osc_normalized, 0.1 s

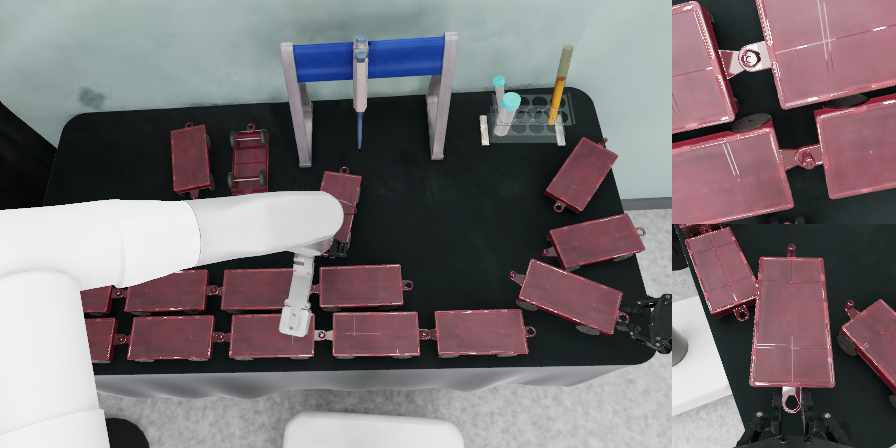R 327 -405 87, 26 65 -71, 93 -38 -1, 18. L 447 95 45, 17 -3 -98, 15 99 0, 17. Camera 142 2 886, 39 8 -92, 5 -100 -7

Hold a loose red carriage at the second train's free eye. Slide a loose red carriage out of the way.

[0.044, 0.079, 0.001, -0.003, 0.002, 0.044, 1.00, 0.001, -0.013, -0.002, -0.003, 0.013, -0.075, 1.00]
